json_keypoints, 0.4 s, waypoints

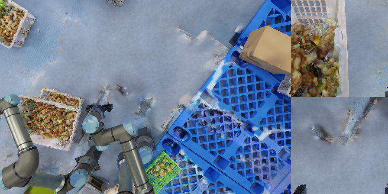R 456 -128 599, 18 -1 -98, 33 94 5, 87. L 619 586 384, -40 26 -88, 60 80 -3, 88. Camera 549 -442 1749, -13 3 -99, -34 -94 1
{"right": {"points": [434.4, -127.1, 717.3, 438.1, -179.0, 596.6, 473.8, -77.9, 601.9]}, "left": {"points": [667.5, 554.0, 488.9, 651.9, 628.7, 381.7, 587.0, 542.9, 385.5]}}

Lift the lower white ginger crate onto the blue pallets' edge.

{"right": {"points": [436.2, 25.7, 634.0, 426.9, -25.9, 513.5, 476.2, 69.4, 516.7]}, "left": {"points": [667.5, 553.9, 489.1, 652.0, 628.5, 381.9, 587.0, 542.8, 385.7]}}
